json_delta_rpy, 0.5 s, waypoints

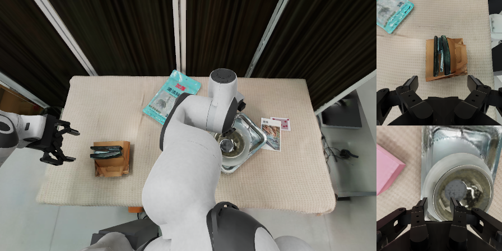R 480 -132 86, -12 -12 -99, -69 -70 17, 40. L 350 393 184, 4 -42 -91, -99 -10 1, 85. Camera 182 -13 877, 37 2 -93, 6 -100 1

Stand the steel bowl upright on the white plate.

{"right": {"position": {"x": 1.4, "y": -0.7, "z": -40.1}, "rotation": {"roll": 0.1, "pitch": -0.3, "yaw": -0.3}}, "left": {"position": {"x": -0.1, "y": 0.1, "z": -0.2}, "rotation": {"roll": 0.0, "pitch": 0.1, "yaw": 0.0}}}
